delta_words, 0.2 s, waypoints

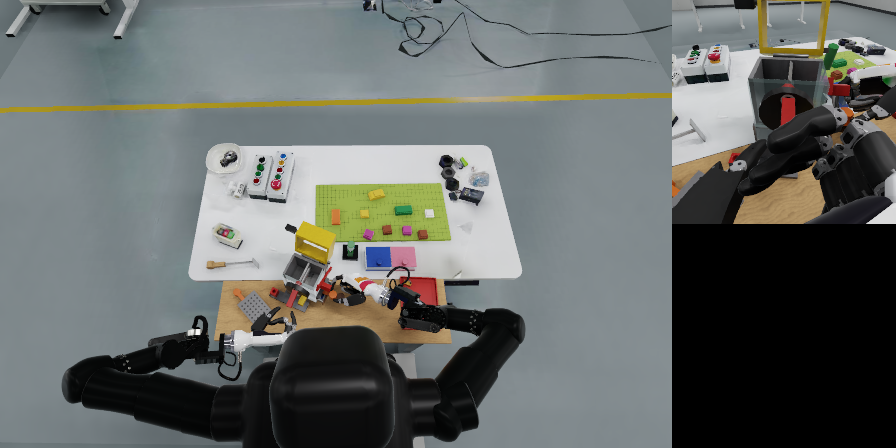R -7 1076 291, -92 18 -34, -35 -6 93, 23, tips -71 113 181, -80 166 200, -69 120 145, -87 120 134, -108 124 126. L -144 1013 228, 32 42 85, 94 -1 -35, 32, tips -1 139 171, 4 195 183, 17 143 132, 32 153 122, 53 161 116. Camera 1193, 0 89 45, 100 0 0

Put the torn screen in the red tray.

R right 25 near 11 tipaway 0 close 16t500500500i500501500 L tipaway 0 open 4t500500500i500500500
